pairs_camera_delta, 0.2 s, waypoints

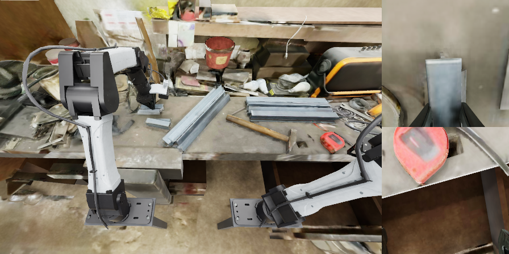R 583 94 498, 12 25 96, 95 23 -18, 96. L -177 -103 710, 18 57 80, 1 81 -58, 25. Camera 561, 0 -58 -81

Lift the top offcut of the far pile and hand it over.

R: position x=-10 y=-39 z=+32 rotation rx=-0.1 ry=-2.5 rz=-2.1 grip=+1 | L: position x=+0 y=+3 z=+2 rotation rx=-0.5 ry=-0.4 rz=+0.3 grip=-25
